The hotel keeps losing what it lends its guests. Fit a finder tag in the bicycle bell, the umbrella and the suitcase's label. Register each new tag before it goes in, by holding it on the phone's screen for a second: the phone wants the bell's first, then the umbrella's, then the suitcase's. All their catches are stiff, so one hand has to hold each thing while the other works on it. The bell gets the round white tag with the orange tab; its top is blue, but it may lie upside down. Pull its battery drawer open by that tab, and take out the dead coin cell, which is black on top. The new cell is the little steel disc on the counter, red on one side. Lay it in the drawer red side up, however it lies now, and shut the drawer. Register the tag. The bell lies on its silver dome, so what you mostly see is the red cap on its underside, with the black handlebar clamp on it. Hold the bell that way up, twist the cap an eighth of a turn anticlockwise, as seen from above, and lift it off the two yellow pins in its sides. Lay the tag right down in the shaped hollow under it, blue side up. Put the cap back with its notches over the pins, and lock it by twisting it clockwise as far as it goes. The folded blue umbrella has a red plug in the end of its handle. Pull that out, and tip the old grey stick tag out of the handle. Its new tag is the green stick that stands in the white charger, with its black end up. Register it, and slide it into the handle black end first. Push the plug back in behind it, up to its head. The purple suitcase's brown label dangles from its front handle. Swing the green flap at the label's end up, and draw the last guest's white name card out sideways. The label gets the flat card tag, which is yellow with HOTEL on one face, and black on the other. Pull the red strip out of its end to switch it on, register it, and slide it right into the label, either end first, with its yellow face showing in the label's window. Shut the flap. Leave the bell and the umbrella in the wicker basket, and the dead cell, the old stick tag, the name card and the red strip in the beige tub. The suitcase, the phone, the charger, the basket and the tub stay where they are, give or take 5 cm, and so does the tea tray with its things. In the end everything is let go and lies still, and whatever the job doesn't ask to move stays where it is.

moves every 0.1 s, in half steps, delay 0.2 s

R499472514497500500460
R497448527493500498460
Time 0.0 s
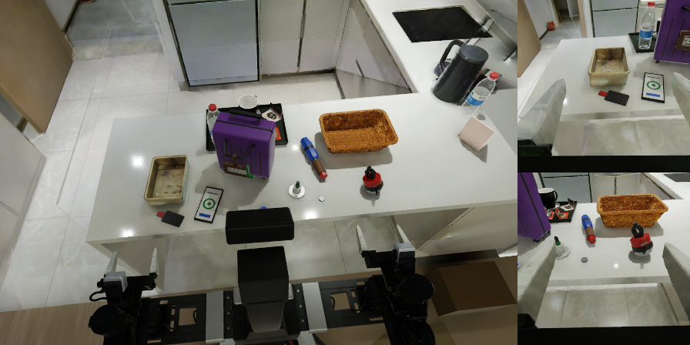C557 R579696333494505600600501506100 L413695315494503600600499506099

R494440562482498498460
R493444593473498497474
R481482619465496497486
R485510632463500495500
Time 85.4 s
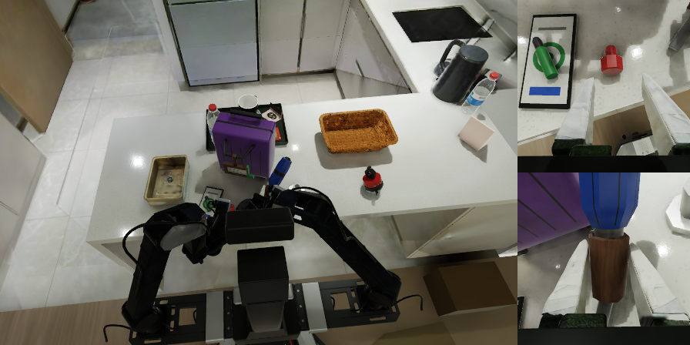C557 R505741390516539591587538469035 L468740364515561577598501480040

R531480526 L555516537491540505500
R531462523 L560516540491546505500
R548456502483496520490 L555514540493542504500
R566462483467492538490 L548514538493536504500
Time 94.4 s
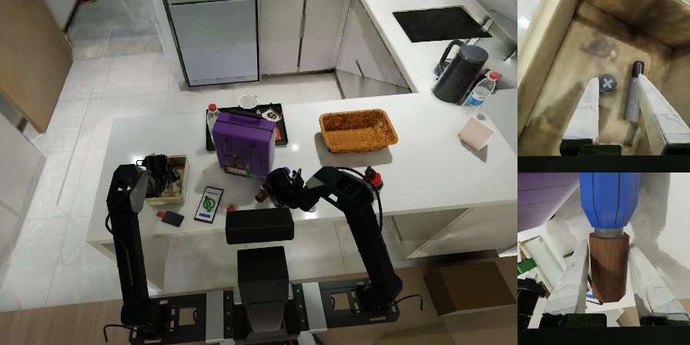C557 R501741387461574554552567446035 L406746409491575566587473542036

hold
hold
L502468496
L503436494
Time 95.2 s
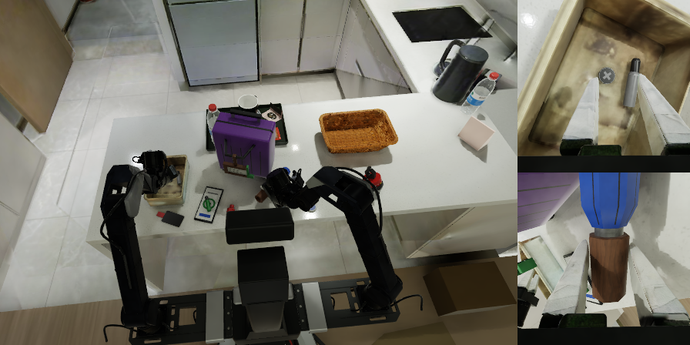C557 R501741387461574554552567446035 L407736405489576565587476543036

L607496401496516520500
L615518401501516518500
L618542407502516517500
L619558411503516516500
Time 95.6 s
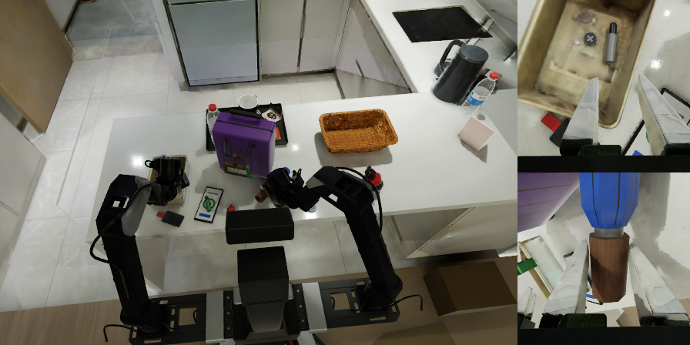C557 R501741387461574554552567446035 L421729390483573566592489537036

L604558427504514513500
L589556441502512511500
L561538463501508507500
L541526477501506504500
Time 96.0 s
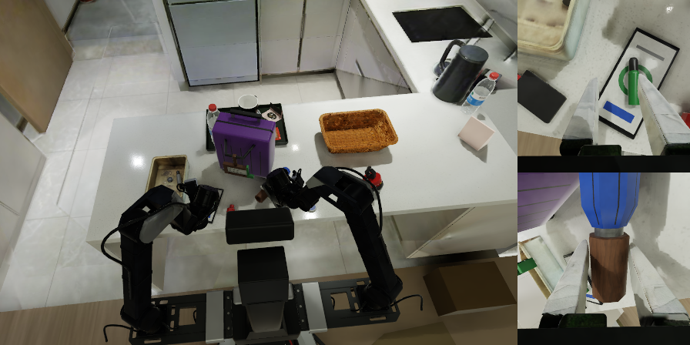C557 R501741387461574554552567446035 L442738375480569570596497529036

L522512488
L515506492
L510504496
L507500499
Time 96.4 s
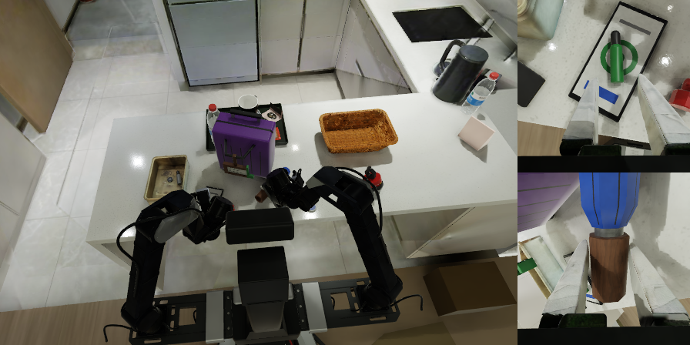C557 R501741387461574554552567446035 L448743371480567571596500527036

L504500499
L503500500
L504498502
L504500499
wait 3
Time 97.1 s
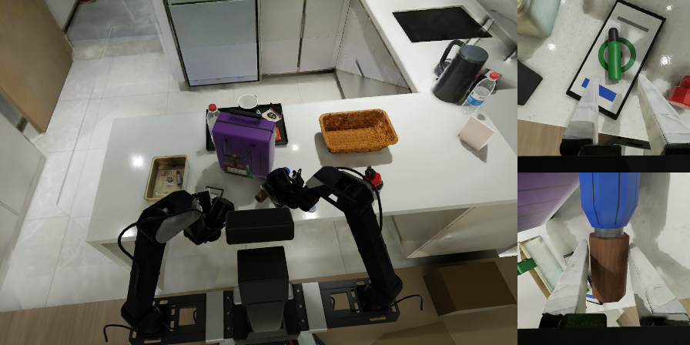C557 R501741387461574554552567446035 L449743371480567571596500527036

hold
L494518517500502500500
L489536532
L483542532
L487536525
L496520517
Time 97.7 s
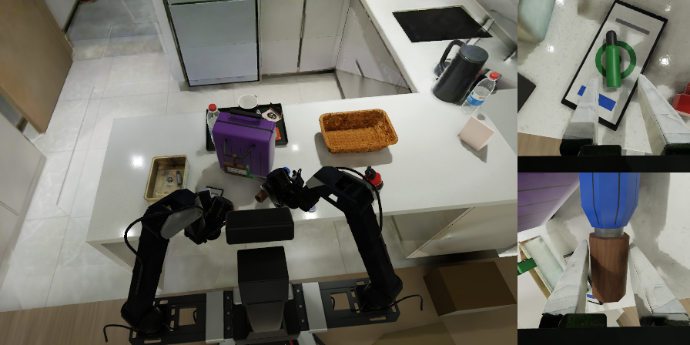C557 R501741387461574554552567446035 L448747374481567571597500526036

L497512511
L498504507
L498500507
L500498506
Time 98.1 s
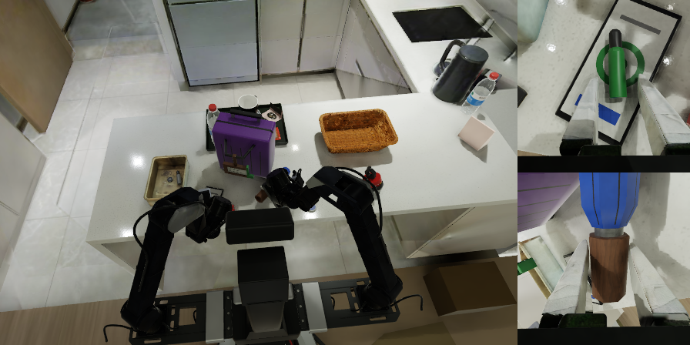C557 R501741387461574554552567446035 L447751376480567571597501526036

L498498504
hold
hold
hold
hold
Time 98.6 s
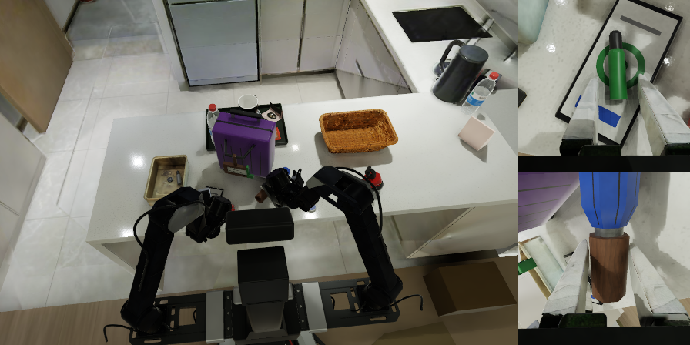C557 R501741387461574554552567446035 L447751376480567571596501526036

hold
L501500501500500500464
L501500501500500500464
L500500500500500500480
L499500499500500500487
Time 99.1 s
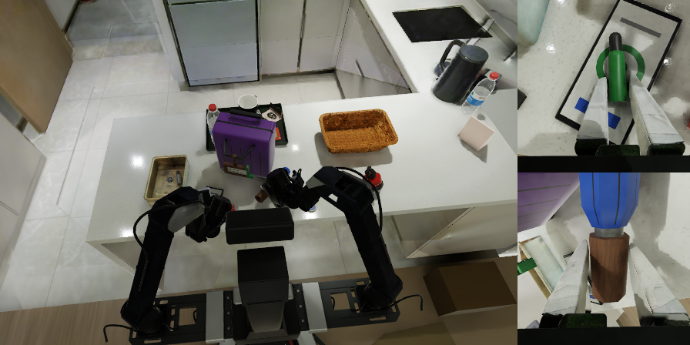C557 R501741387461574554552567446035 L447751377480567571596500526017

L499500499499500501487
L500500500500500500487
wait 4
L506470497500504500490
L512442495499508501490
L552436480497538503490
L592446468496566504490
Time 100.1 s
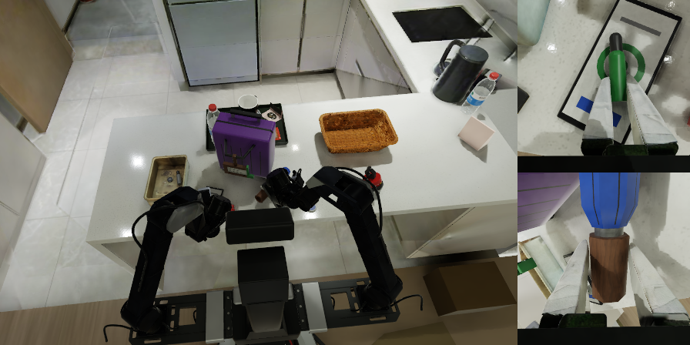C557 R501741387461574554552567446035 L447749376480568570597502525014

L622458444490588507490
L635458434485602511490
L619460446490588509490
L599464467493568504490
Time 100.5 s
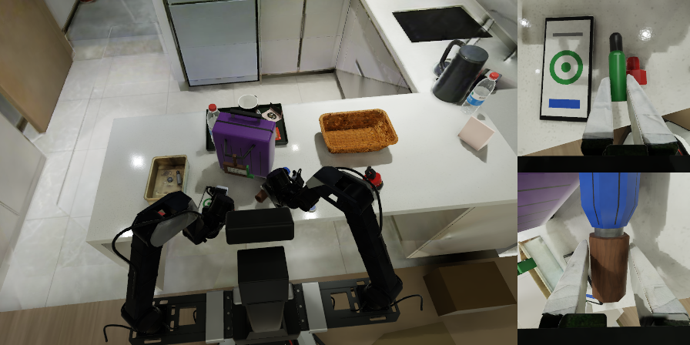C557 R501741387461574554552567446035 L466740369514573567596507473014

L565484498496536501490
L539496522500510500490
L521502524
L511508512
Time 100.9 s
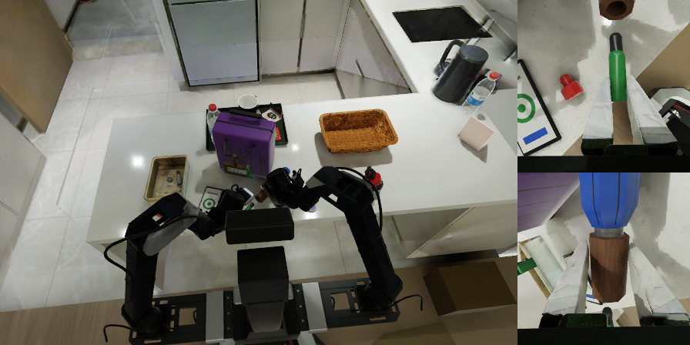C557 R501741387461574554552567446035 L483734364537576553577507437014

L504504504
hold
hold
hold
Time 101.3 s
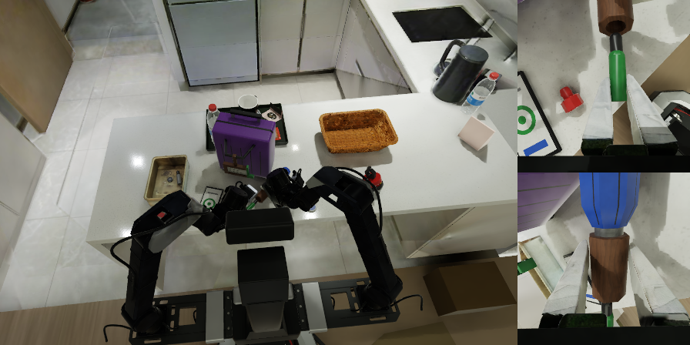C557 R501741387461574554552567446035 L485735366537576553577507437014

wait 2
L504506504506498497490
L508510512510498493490
L511514515506500495490
L515512516
L521506527
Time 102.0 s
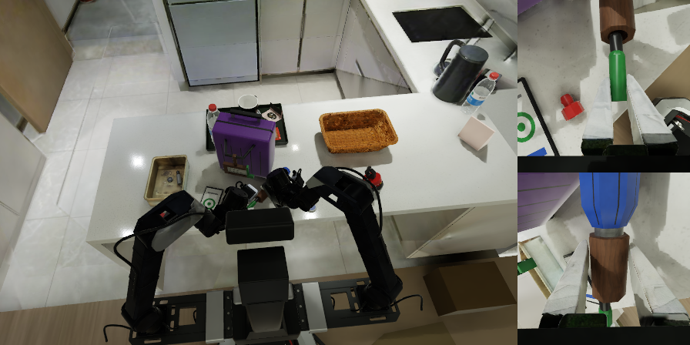C557 R501741387461574554552567446035 L486736368538573556578508437014

L528502537
L523506531
L517504525
L509502516
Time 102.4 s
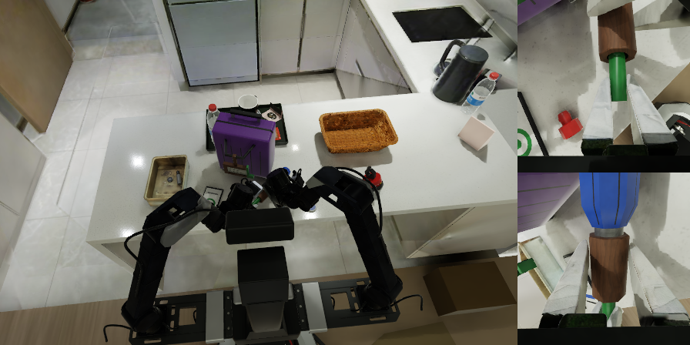C557 R501741387461574555552566446035 L491737373539573557577508437014

L505502512
L503502506
L500502503
hold
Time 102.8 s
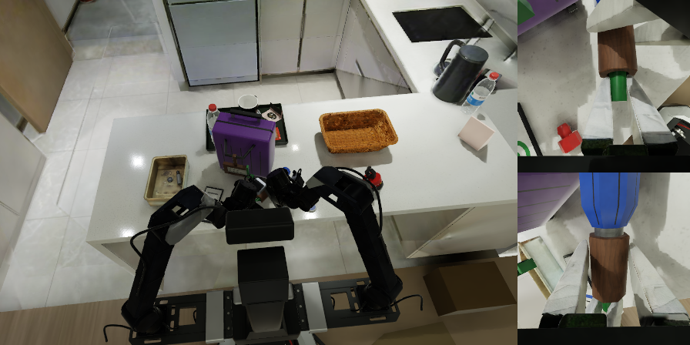C557 R501741387461574555552566446035 L493738376539573557577508437014

hold
L499502501500500500537
L499502501500500500537
L499502501500500500527
L500500500500500500507
